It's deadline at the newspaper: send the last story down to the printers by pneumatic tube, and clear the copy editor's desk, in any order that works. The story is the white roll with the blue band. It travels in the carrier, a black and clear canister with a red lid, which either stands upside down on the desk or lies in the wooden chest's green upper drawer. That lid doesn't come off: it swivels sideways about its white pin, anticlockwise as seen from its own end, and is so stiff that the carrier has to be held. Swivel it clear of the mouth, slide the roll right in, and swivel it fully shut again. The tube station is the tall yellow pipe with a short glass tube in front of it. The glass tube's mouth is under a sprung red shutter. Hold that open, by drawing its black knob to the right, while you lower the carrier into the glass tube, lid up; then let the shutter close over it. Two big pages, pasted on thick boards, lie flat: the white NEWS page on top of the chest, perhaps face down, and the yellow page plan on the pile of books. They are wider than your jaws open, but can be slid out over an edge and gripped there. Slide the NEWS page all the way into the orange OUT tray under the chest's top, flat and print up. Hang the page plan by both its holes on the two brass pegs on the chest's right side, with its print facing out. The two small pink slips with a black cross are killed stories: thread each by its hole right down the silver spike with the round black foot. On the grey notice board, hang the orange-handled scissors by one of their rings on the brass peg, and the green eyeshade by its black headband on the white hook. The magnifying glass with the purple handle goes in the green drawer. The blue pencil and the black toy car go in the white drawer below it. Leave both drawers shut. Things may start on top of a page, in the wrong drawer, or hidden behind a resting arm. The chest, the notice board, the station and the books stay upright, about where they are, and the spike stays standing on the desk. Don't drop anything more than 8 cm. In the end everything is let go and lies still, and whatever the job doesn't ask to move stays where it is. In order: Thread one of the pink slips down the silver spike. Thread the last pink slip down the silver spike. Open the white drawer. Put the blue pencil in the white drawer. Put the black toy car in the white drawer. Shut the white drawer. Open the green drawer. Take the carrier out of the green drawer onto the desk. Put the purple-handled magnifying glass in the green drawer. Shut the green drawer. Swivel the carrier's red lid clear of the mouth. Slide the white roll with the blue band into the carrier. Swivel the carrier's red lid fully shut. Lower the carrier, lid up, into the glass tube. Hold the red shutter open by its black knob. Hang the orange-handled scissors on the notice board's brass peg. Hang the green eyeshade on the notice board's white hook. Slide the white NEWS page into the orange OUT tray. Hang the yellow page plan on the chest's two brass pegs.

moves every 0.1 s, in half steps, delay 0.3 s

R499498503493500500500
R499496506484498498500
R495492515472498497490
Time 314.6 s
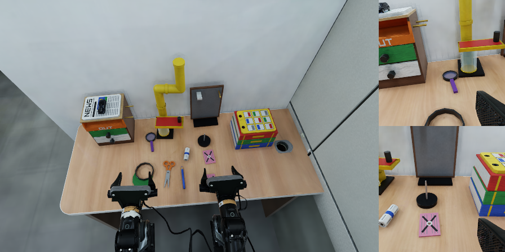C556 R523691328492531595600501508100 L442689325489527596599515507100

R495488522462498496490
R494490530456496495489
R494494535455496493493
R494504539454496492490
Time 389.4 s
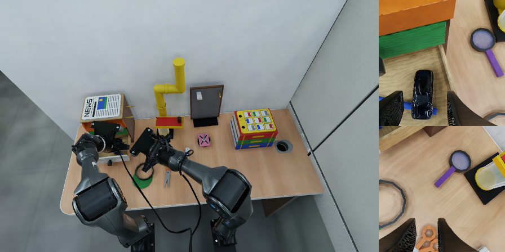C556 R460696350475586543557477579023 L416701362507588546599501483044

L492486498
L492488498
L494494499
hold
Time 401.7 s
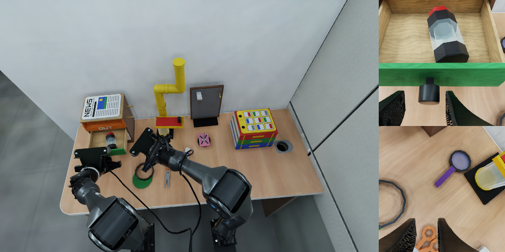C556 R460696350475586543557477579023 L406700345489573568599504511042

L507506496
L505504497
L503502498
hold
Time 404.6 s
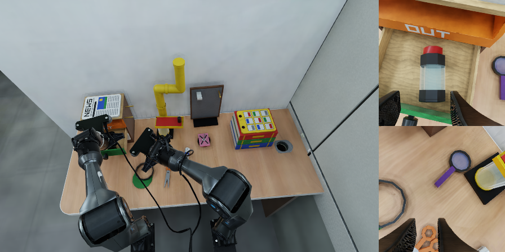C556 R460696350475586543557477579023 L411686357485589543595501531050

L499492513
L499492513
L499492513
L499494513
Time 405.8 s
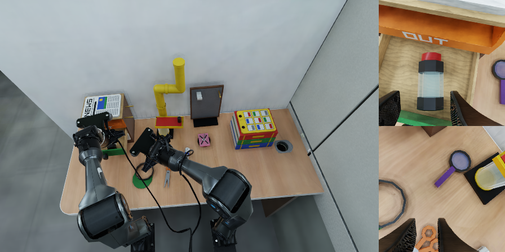C556 R460696350475586543557477579023 L410686359485589544595501530050

hold
L498510504
L497520509
L495540515
L496552517500500500500
L498550511
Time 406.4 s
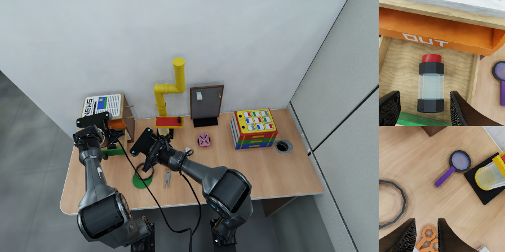C556 R460696350475586543557477579023 L410686360484588545595502530050

L498544508
L500538507
L502536506
L502530503
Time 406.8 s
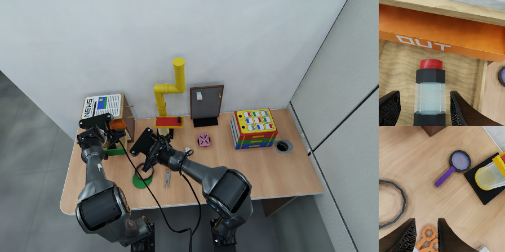C556 R460696350475586543557477579023 L408693363484588545595502531050

L503526501
L504526500
L504526500
L504524500
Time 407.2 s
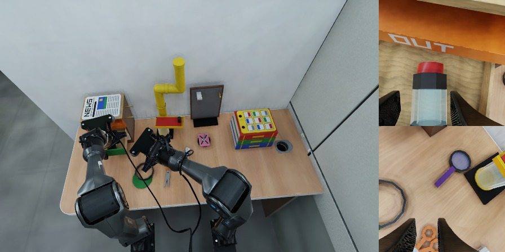C556 R460696350475586543557477579023 L408696364483588545595502531050

L504524500
L504524500
L505520497
L507514496
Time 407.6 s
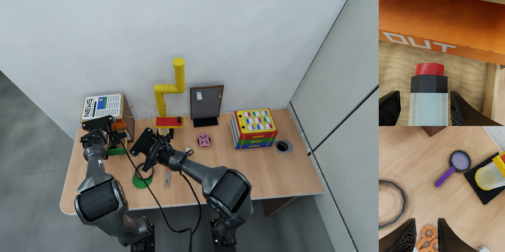C556 R460696350475586543557477579023 L407699365483588545595502531050

L507510493
L507510493
L507510493
L507510493
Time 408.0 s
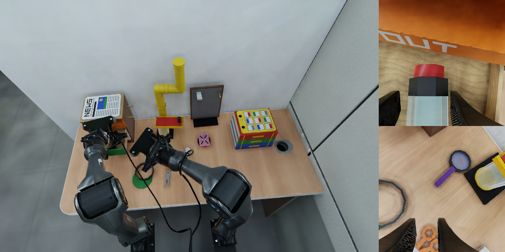C556 R460696350475586543557477579023 L407700365483588545595502531050

L506508494
L503504498
hold
hold
hold
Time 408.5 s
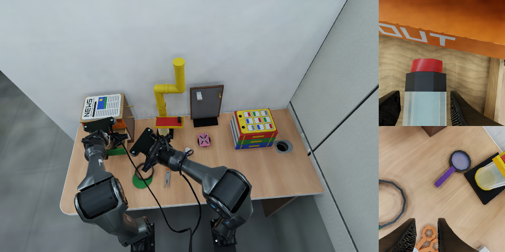C556 R460696350475586543557477579023 L408702365484588544595502531050

L500498500501500502494
L500500500501500502494
L500500500500500500488
L499498498500500500488
L499498498500500500488
L499498498500498500488
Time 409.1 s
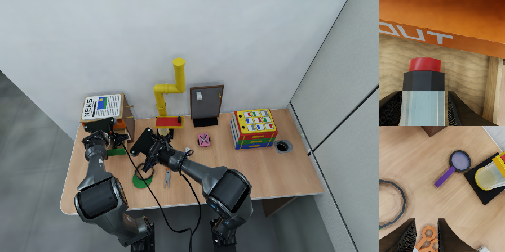C556 R460696350475586543557477579023 L408702365484588545595502531041

L499498498500498500494
R514500507500504500500 L499484498500500500494
R528500513500510500500 L499472498500500500494
R550500522500516500500 L499448498500500500504
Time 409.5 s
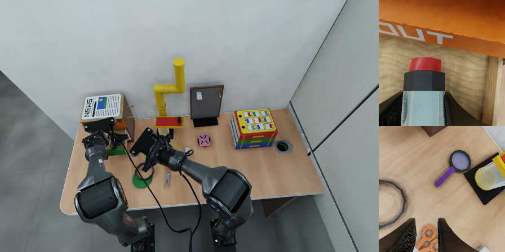C556 R460696350475586543557477579023 L408702365484588544595501531036

R572502530500524500500 L497424502
R584504534499528498500 L503418501504504502500
R587504534499528498500 L511422495502508503500
R587502534500528500500 L535448487502522503500
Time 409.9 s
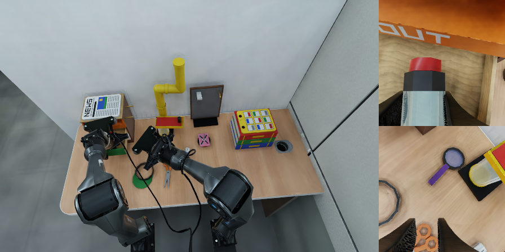C556 R467695354478586546564477573023 L409695364485589544595501530036

R590504532499528498500 L557470482501534502500
R588504533499528498500 L574486478501544502500
R588504533499528498500 L585500473500548500500
R588504533499528498500 L586506471500550500500
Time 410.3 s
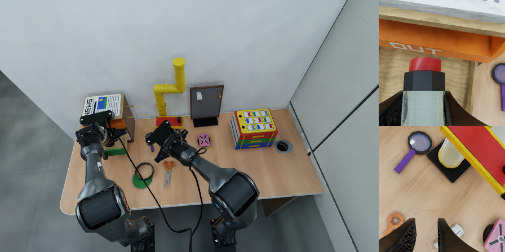C556 R480695360486586548575477563023 L414687362489588546598502518036

R589504531499528498500 L586508471500550500500
R587504532499526498500 L587510472500550500500
R586504530499526498500 L587510472500550500500
R587504532499526498500 L587514472500550500500
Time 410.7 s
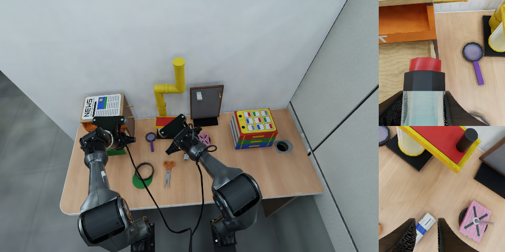C556 R492695365493586550583477551023 L426688358501588547600502494036

R584504534500526500500 L586514471500550500500
R569502529500522500500 L586516471500550500500
R554502525500516500500 L586518468501548497500
R545502521500514500500 L585522469501548497500
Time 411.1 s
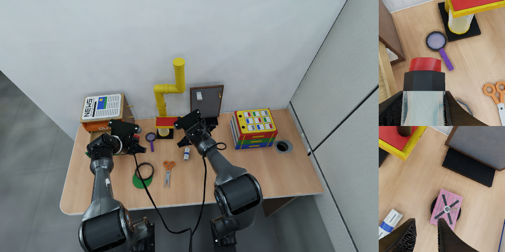C556 R506695370501586551590477537023 L439691354513589545594503467036

R542504521500514500500 L585522469501548497500
R535504518500512500500 L586524471499548498500
R530504514500510500500 L585524469499548498500
R526504511500508500500 L583528470499546498500
